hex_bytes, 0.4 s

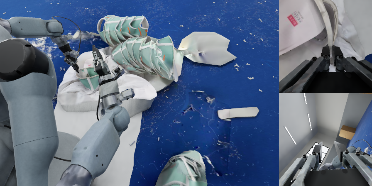R -172 487 574, -33 -38 86, 17 88 45, 32. L -404 902 836, 35 85 -39, -41 -23 -88, 6. Camera 1053, 1 81 59, 100 -1 0

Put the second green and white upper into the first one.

800800800800800800B027C47F38AD800800800FFF
